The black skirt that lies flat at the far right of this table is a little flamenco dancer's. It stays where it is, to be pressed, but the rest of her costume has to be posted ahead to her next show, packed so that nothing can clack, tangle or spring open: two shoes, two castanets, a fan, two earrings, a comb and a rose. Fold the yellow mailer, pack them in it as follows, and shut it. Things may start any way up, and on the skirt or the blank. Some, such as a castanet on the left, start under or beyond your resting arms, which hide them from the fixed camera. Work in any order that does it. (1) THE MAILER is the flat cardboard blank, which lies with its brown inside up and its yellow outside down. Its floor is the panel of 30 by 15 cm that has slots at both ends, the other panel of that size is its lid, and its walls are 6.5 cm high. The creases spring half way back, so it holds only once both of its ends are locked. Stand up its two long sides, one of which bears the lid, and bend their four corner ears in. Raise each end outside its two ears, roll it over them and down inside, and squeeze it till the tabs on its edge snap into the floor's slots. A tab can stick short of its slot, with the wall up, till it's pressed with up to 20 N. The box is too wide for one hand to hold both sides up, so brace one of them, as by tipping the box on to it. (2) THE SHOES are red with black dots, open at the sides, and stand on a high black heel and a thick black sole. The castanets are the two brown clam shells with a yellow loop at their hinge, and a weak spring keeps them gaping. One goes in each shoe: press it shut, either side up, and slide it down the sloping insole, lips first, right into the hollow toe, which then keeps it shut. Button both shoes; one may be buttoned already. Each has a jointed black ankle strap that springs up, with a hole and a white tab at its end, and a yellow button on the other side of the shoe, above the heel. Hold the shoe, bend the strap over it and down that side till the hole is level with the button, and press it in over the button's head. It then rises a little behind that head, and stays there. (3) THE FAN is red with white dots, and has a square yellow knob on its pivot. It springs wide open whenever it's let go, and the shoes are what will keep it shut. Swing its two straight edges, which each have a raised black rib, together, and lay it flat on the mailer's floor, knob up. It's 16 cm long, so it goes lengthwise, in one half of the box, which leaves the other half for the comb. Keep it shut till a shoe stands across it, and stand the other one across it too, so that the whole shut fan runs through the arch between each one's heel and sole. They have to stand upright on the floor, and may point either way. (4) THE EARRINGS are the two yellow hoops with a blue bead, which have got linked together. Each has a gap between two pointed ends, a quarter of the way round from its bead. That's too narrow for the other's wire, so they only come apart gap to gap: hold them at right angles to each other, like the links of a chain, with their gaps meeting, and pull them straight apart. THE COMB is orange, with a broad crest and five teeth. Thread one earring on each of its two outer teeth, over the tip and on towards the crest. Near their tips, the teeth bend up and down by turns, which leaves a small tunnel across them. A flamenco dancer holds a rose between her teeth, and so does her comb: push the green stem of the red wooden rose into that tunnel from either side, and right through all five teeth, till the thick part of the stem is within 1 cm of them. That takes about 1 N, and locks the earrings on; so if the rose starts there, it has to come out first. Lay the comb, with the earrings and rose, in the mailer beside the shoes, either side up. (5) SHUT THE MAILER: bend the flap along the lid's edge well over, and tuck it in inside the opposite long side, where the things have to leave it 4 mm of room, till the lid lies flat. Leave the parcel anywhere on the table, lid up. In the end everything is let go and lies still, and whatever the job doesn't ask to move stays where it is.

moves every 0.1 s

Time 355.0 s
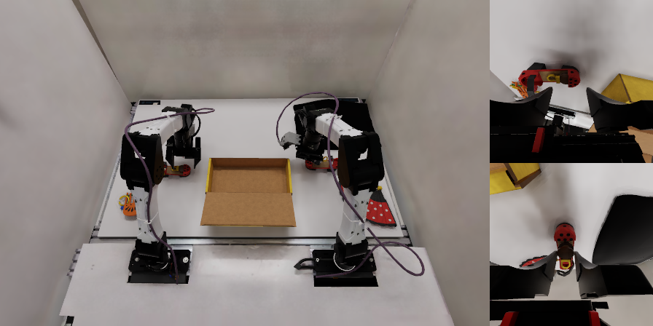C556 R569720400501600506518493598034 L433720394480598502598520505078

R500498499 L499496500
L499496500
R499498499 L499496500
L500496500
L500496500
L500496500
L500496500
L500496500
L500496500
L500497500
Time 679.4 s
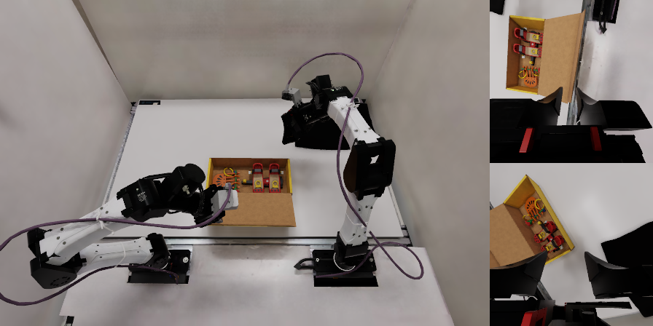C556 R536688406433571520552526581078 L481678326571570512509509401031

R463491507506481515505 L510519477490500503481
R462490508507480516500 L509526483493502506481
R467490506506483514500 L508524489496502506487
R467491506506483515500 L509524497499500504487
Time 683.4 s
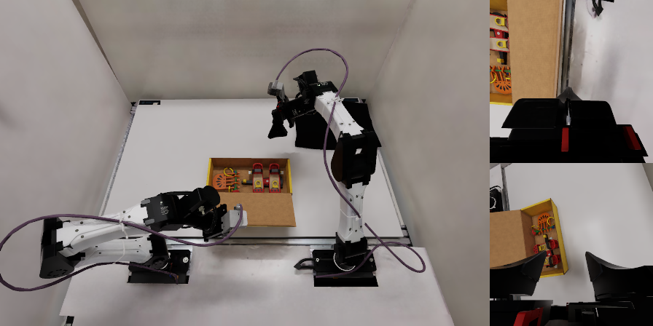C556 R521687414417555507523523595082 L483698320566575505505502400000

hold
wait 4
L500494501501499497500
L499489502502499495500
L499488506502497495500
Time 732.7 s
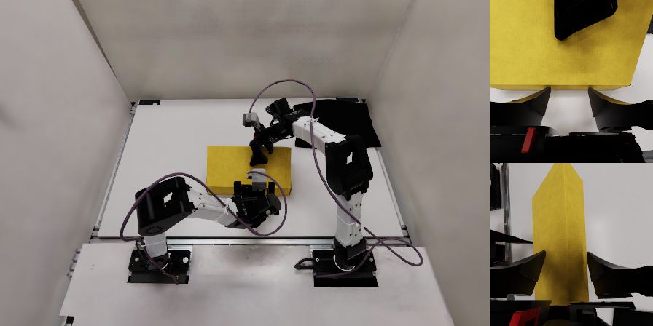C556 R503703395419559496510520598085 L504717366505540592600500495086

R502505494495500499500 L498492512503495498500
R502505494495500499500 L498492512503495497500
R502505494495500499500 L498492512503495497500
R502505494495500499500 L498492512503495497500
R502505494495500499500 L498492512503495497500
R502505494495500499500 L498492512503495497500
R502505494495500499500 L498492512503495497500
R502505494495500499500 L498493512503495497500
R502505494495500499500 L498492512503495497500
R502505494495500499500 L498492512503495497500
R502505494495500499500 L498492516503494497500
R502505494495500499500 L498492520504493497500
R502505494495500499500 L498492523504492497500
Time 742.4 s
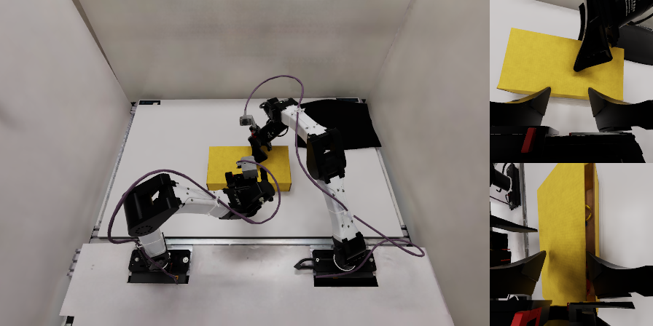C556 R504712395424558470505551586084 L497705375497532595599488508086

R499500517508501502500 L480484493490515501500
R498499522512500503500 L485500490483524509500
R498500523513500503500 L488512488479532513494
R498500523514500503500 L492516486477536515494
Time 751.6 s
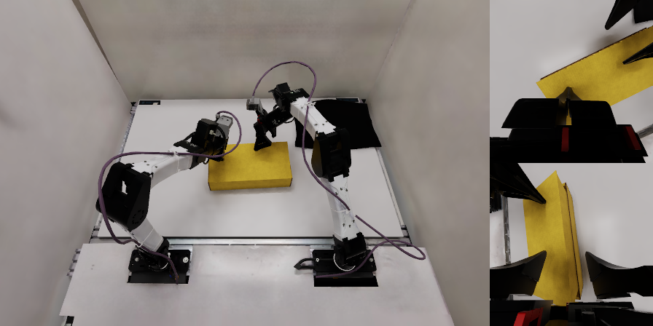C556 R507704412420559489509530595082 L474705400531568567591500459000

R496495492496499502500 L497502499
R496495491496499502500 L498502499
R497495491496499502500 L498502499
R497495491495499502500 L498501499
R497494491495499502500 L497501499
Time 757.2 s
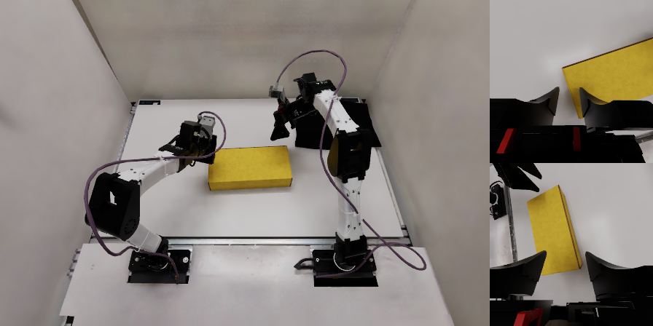C556 R524692414417557501521529593082 L459704399521568570596501471047

L477475501508494497539
L476474501509494497527
L479472502509494497500
L483473502509496497500
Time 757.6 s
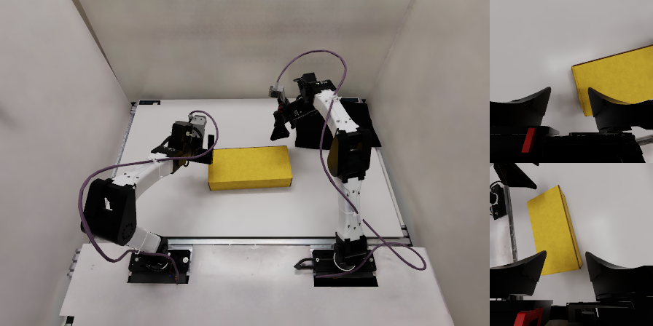C556 R524692414417556501521529593082 L452702399517567573597500477085

L486475502509496497500
L488478501508497498500
L489478501508497497500
L489476502508497497500
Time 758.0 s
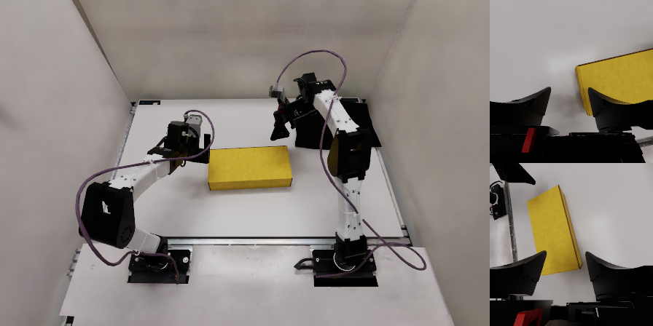C556 R524692414417556501521529593082 L450702398515566574598500480085

L488476502509497497500
L491477502508498498500
L495479502508499498500
L498479503508500498500
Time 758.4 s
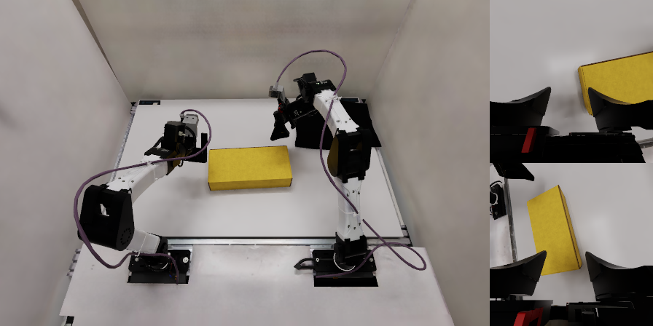C556 R524692415417556501521529593082 L447701398513565575598500482085

L498479502508500498500
L498479502508499498500
L498479502508500498500
L498479503508500498500
L498479503508500498500
L498479503508500498500
L498479503508500498500
L498479503508499498500
L498480503507500498500
L500485504506500498500
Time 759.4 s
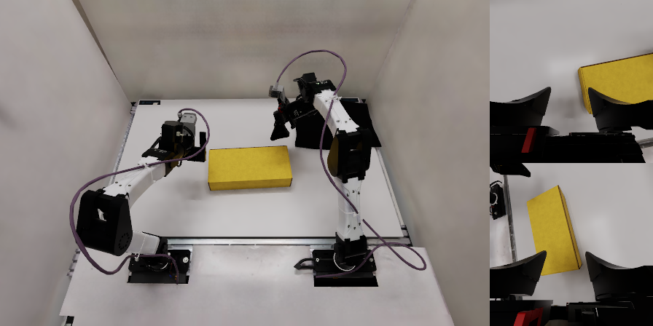C556 R524692415417556501521529593082 L446698398513562577599500483085

L500492504504500499500
L500493504503500499500
L501493504503500499500
L501493504503500499500
L501493504503500499500
L501493504503500499500
L501493504503500499500
L501493504503500499500
L501493504503500499500
L501494503503500499500
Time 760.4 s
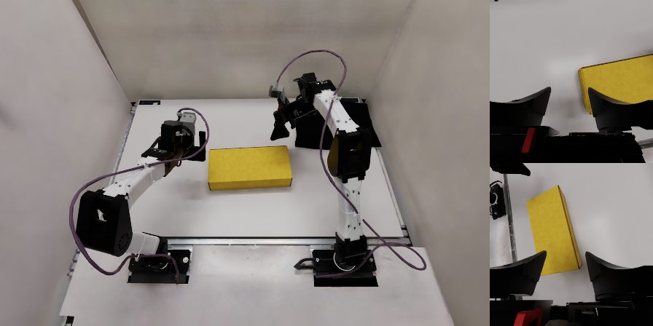C556 R524692415417556501521529593082 L446697398513562578599500483085

L500494503
L500496502
L500497501
L500498500
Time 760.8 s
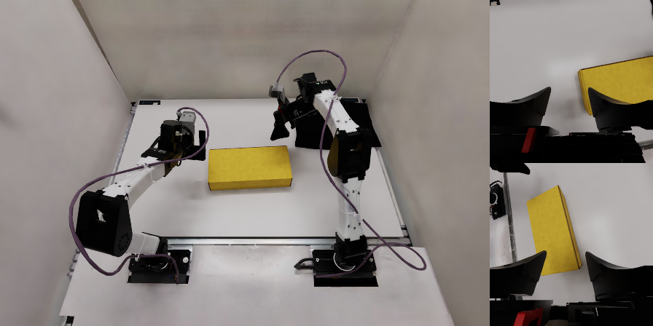C556 R524692415417556501521529593082 L446696399514560579599500483085

hold
L500498500
hold
hold
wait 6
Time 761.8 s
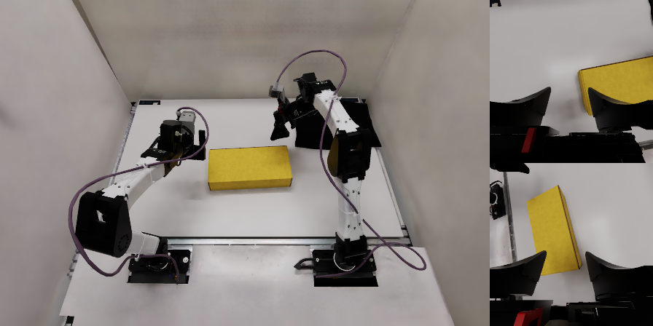C556 R524692415417556501521529593082 L446696399514560579599500483085

hold
hold
hold
hold
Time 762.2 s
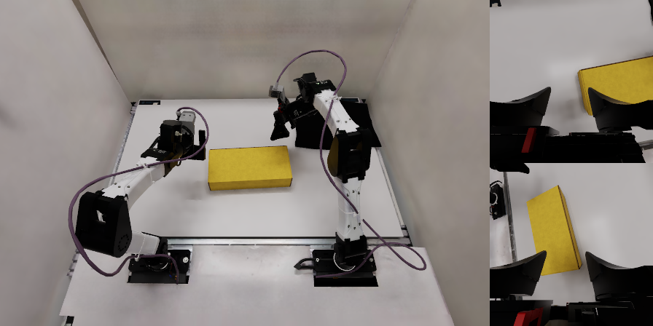C556 R524692415417556501521529593082 L446696399514560579599500483085

done
